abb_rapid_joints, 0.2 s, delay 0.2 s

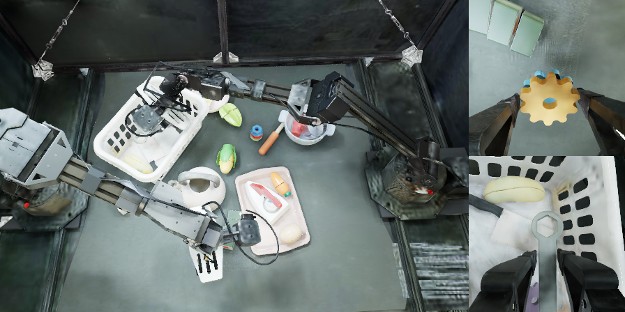R joints -20 55 -53 21 57 -82, 160 206 75, -12 58 -81, 57 70 42, 23. L joints -22 25 -5 0 70 -33, -172 52 70, 2 0 -100, -98 -18 -2, 53. Camera -317 -25 862, 44 0 -90, -3 -100 -2
T_ROB_R: MoveAbsJ [-19.6,55.0,-53.1,20.7,56.7,-81.8], vmax, fine, tool0;
T_ROB_R: g_MoveTo 22.5;
T_ROB_L: MoveAbsJ [-22.1,25.5,-5.2,0.4,70.4,-33.5], vmax, fine, tool0;
T_ROB_L: g_MoveTo 53.0;

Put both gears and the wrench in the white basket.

T_ROB_R: MoveAbsJ [-19.5,59.9,-55.7,21.2,52.6,-83.1], vmax, fine, tool0;
T_ROB_R: g_MoveTo 0.0;
T_ROB_L: g_MoveTo 37.7;
